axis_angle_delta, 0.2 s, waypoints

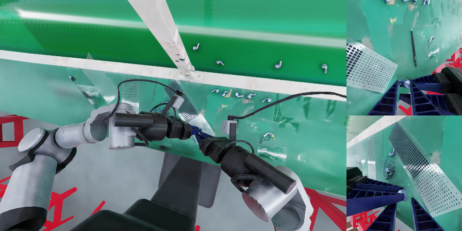R 274 -50 103, 27 71 -65, 10 -69 -71, 26. L 291 -43 110, 10 -69 -71, -10 -72 69, 21. Camera 365 -74 686, -8 23 -97, 21 -95 -24

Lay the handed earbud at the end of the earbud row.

right position: 0.2 0.8 -0.7; rotation: 0.39 0.50 -0.78 0.6; gripper: 0.0
left position: 0.0 0.0 0.0; rotation: -0.01 0.63 0.78 0.1; gripper: 0.0
